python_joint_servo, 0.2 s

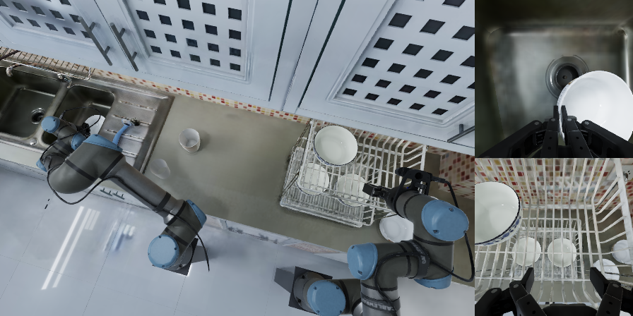R joints -73 -55 -111 -78 84 14, 374 -364 428, 47 0 -88, 1 -100 0, 87. L joints -20 -151 -67 -45 78 -15, 453 1010 -95, 26 7 -96, 96 -11 25, 7. Camera 62 36 1261, 33 9 -94, 26 -97 0
right.servo_j([-1.280, -0.956, -1.938, -1.370, 1.461, 0.245])
right.gripper.move(0.087)
left.servo_j([-0.343, -2.627, -1.168, -0.788, 1.360, -0.258])
left.gripper.move(0.007)

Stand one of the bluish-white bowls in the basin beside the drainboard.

right.gripper.move(0.088)
left.servo_j([-0.349, -2.640, -1.183, -0.763, 1.360, -0.264])
left.gripper.move(0.000)
